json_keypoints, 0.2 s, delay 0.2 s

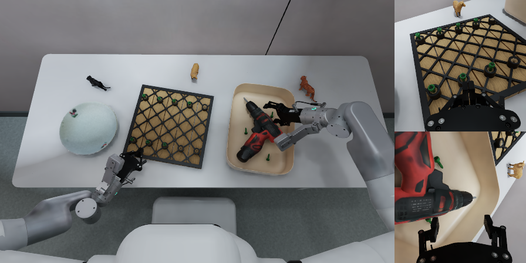R 470 -294 123, 39 49 -78, 48 61 63, 71. L 341 190 75, 82 -48 -31, -50 -86 0, 1. Camera 138 -9 909, 32 -1 -95, 0 -100 1
{"right": {"points": [423.3, -353.2, 216.8, 448.3, -321.9, 94.9, 492.2, -266.6, 151.8]}, "left": {"points": [242.4, 247.5, 112.2, 335.9, 181.3, 75.1, 346.4, 199.3, 75.1]}}

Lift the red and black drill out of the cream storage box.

{"right": {"points": [443.9, -369.6, 205.2, 475.6, -345.0, 83.3, 473.3, -268.4, 131.9]}, "left": {"points": [242.2, 246.9, 113.1, 335.8, 180.9, 75.8, 345.9, 198.2, 75.9]}}
